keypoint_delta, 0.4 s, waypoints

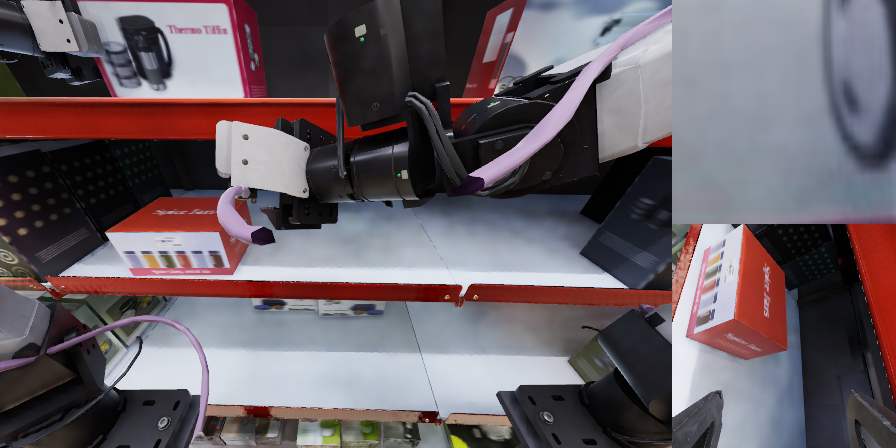R -85 107 272, -79 30 53, 2 -86 51, 64. L -387 -54 483, 50 13 86, 0 99 -15, 64. Camera 691, 0 53 85, 100 -1 0

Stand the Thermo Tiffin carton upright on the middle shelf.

R527452496500497500494503491 L532502511524512478520505491
